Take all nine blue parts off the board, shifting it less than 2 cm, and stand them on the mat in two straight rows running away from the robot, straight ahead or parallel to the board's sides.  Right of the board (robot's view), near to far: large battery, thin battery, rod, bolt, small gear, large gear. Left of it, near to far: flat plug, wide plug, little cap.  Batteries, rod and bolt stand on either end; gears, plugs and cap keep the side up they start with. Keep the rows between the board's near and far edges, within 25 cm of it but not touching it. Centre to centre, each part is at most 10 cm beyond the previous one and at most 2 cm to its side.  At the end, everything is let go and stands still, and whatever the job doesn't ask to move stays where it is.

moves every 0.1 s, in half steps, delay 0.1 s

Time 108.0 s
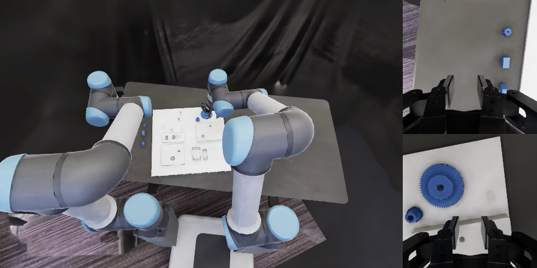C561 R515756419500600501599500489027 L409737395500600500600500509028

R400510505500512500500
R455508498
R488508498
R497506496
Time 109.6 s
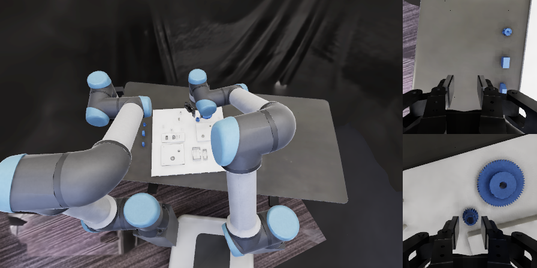C561 R498759420500600500598500483027 L409737395500600500600500509028

R501522498
R500520500
R501514498
R501510498
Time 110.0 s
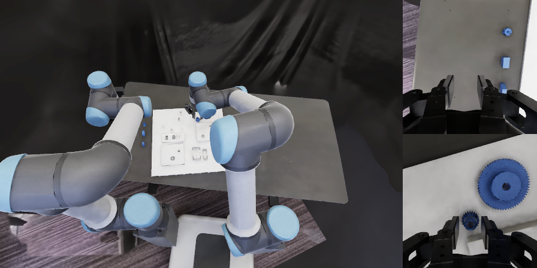C561 R498762420500600500598500483027 L409737395500600500600500509028

R501506498
hold
hold
hold
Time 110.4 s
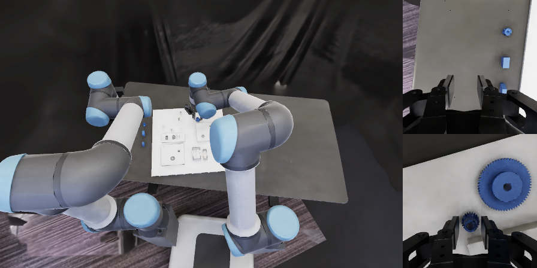C561 R498763420500600500598500483027 L409737395500600500600500509028

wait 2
R500500500500500500473
R500500500500500500473
R500500500500500500476
R500500500500500500486
